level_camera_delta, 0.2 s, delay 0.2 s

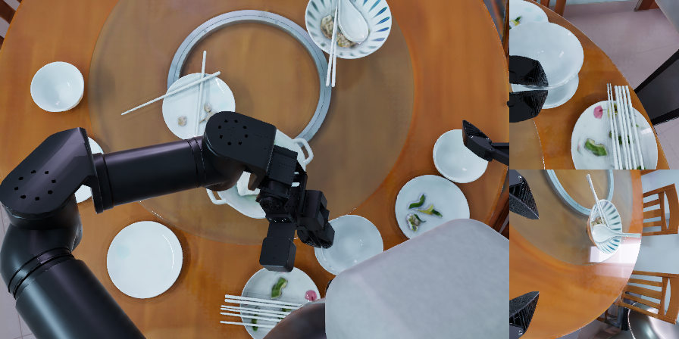R 431 787 272, -32 58 75, 92 0 39, 92. L 135 874 24, 39 83 -40, -89 45 6, 3. Camera 1002, 0 98 20, 100 0 0

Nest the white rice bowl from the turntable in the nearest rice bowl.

L500526499499500500497
